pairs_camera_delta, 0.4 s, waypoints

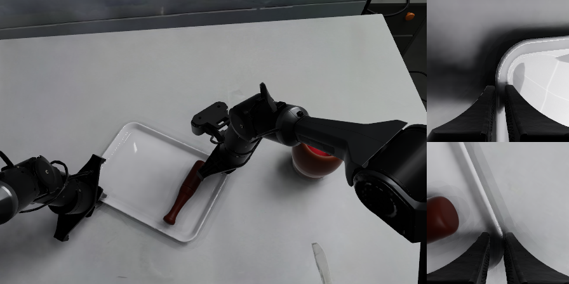R 24 47 799, -19 40 90, 77 -51 39, 12. L -232 111 763, 16 15 98, 42 -91 7, 8. Camera 745, 0 -47 -88

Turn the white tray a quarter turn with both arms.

R: position x=+39 y=+72 z=-46 rotation rx=+1.4 ry=+13.4 rz=+23.6 grip=-12 | L: position x=+32 y=-40 z=+13 rotation rx=+0.4 ry=+12.8 rz=+23.5 grip=-8
